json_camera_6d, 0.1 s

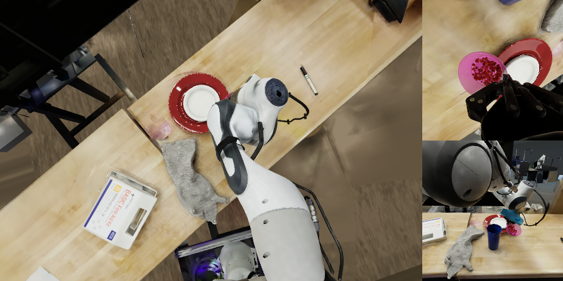R 52 -131 828, -31 -4 95, -94 13 -30, 4. Camera 897, 0 -8 -100
{"arm": {"position": [0.052, -0.131, 0.828], "rotation": [0.112, 0.990, 0.084, -0.944, 0.133, -0.303], "gripper": 0.004}}

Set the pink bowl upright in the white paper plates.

{"arm": {"position": [0.052, -0.130, 0.820], "rotation": [0.114, 0.990, 0.080, -0.946, 0.133, -0.297], "gripper": 0.000}}
